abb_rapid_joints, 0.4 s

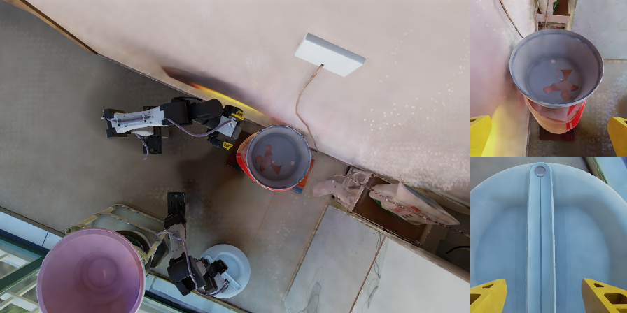R joints -63 120 34 27 -9 -15, 102 -532 206, 27 -46 -85, -86 -50 -1, 57. L joints 7 76 89 -53 24 19, 343 79 666, 63 -51 -59, -62 -78 1, 93. Camera 313 13 1997, 0 -2 -100, 96 -27 1
T_ROB_R: MoveAbsJ [-63.2,120.2,33.5,27.3,-9.4,-15.4], vmax, fine, tool0;
T_ROB_R: g_MoveTo 56.6;
T_ROB_L: MoveAbsJ [6.6,76.4,88.7,-52.6,24.5,18.7], vmax, fine, tool0;
T_ROB_L: g_MoveTo 93.4;

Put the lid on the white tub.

T_ROB_R: MoveAbsJ [-62.0,128.1,35.4,35.0,-9.1,-14.3], vmax, fine, tool0;
T_ROB_R: g_MoveTo 57.4;
T_ROB_L: g_MoveTo 93.6;
